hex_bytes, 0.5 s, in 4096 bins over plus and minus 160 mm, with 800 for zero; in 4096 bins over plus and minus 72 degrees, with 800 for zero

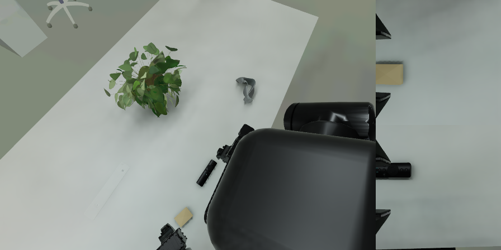R 175 818 166, 0 100 0, 82 0 -57, 59. L -54 818 -133, 0 100 0, -65 0 76, 72. Camera 954, 0 92 39, 100 0 0

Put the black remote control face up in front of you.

done
